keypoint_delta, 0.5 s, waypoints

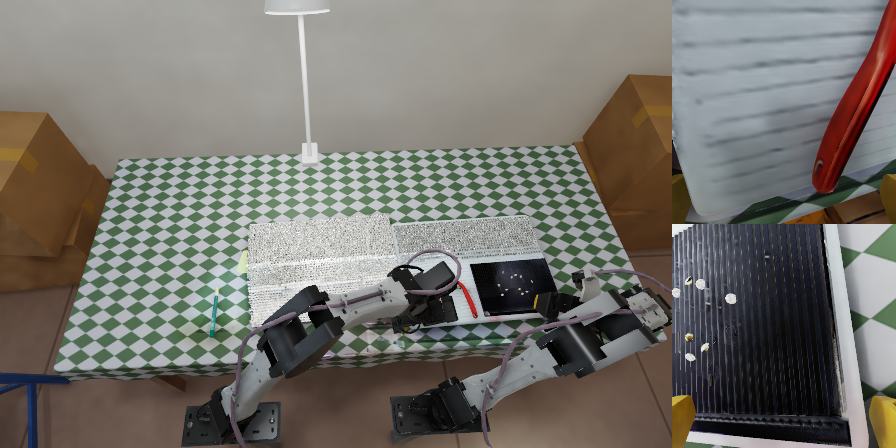R 542 949 355, -34 77 54, 91 41 -2, 90. L 223 951 317, 37 93 4, 92 -37 10, 94. Camera 981, 0 85 53, 100 0 0

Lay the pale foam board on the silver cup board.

R523522505490493491473507484 L541489499513487488518500499
